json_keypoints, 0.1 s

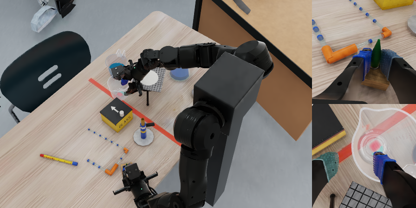R 425 -28 94, 35 35 -87, 81 -57 10, 43. L 209 208 38, 85 -42 -33, -44 -90 1, 12. Camera -186 544 1206, 35 -44 -83, -78 -63 1
{"right": {"points": [382.5, -70.8, 198.3, 399.4, -10.4, 91.2, 450.9, -46.5, 97.6]}, "left": {"points": [107.0, 258.2, 77.7, 201.8, 193.9, 38.6, 215.8, 222.8, 38.2]}}

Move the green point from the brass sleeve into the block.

{"right": {"points": [358.6, -87.4, 230.1, 382.3, -21.0, 127.9, 433.2, -59.4, 134.8]}, "left": {"points": [107.0, 258.3, 77.9, 204.4, 199.4, 38.5, 213.2, 217.4, 38.3]}}
